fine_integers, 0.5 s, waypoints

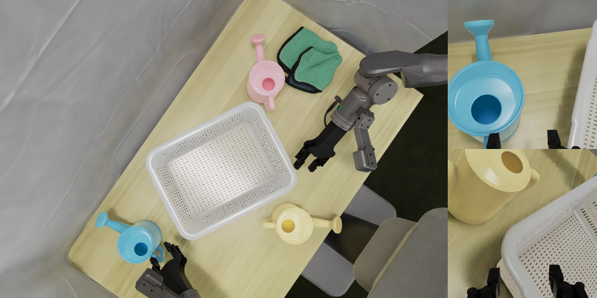R 276 -69 153, -2 84 -54, 75 37 55, 45. L 442 320 160, 72 -12 -68, -10 -99 8, 45. Camera 442 52 1042, 3 -4 -100, -81 -58 0
27626,-6939,15279,-9914,-22405,-12045,4501,44229,31955,16035,27819,-952,12028,4519

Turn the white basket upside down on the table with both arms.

34928,-9390,16972,-17149,-18957,-12591,4608,47712,28715,19318,26566,-1893,11854,4561
